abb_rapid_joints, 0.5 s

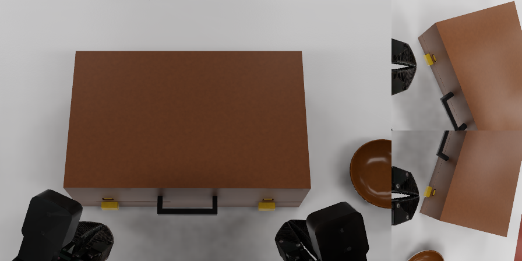R joints 21 -20 11 -153 -38 78 -28, 317 -114 91, 63 22 -75, 35 -93 2, 0. L joints 20 23 -6 -152 30 84 13, 311 147 64, 55 -23 -80, -40 -92 -1, 0. Camera 159 0 861, 36 2 -93, 3 -100 -1
T_ROB_R: MoveAbsJ [20.7,-20.0,11.3,-152.6,-37.9,78.3,-27.6], vmax, fine, tool0;
T_ROB_R: g_MoveTo 0.0;
T_ROB_L: MoveAbsJ [20.5,22.6,-5.8,-152.0,30.4,84.1,12.8], vmax, fine, tool0;
T_ROB_L: g_MoveTo 0.0;

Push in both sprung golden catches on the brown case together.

T_ROB_R: MoveAbsJ [15.3,-20.0,13.1,-147.9,-44.2,82.3,-30.5], vmax, fine, tool0;
T_ROB_L: MoveAbsJ [18.7,23.9,-5.5,-150.0,37.0,84.6,17.4], vmax, fine, tool0;
